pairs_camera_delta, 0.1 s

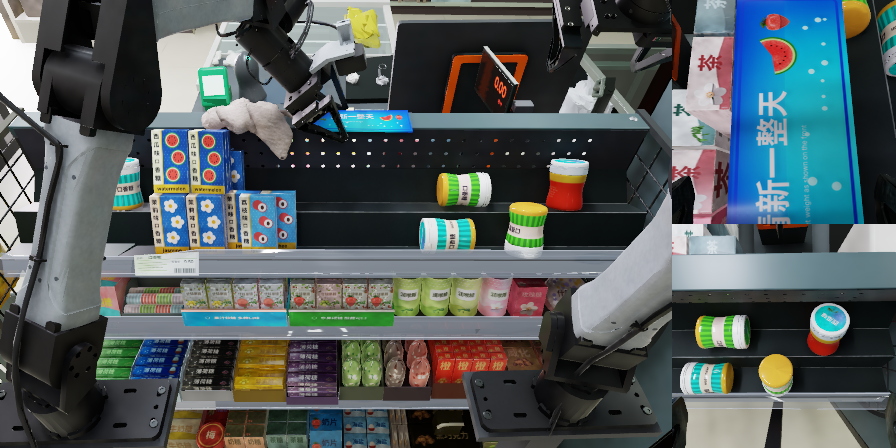R 305 -192 554, -2 33 94, 100 1 2, 98. L 7 -167 745, 65 55 52, -1 69 -72, 89. Camera 551, 1 -71 -70

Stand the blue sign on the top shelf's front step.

L: position x=+8 y=+0 z=+2 rotation rx=+0.8 ry=-0.1 rz=-0.5
